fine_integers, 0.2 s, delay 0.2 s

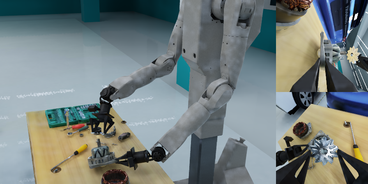R 667 58 171, 41 60 -69, 63 -73 -27, 74. L 609 188 59, 88 -41 -23, 6 -39 92, 14. Base. Camera 967 1519 926, -31 -89 -34, -94 33 0
66659,5814,17150,-23932,-7333,-8405,7441,60853,18801,5910,17835,7489,10242,1384,0,0,0

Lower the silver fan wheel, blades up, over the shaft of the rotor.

66816,5420,16251,-23978,-7304,-8413,3348,60838,18795,5887,17831,7483,10245,0,-3,-1,3
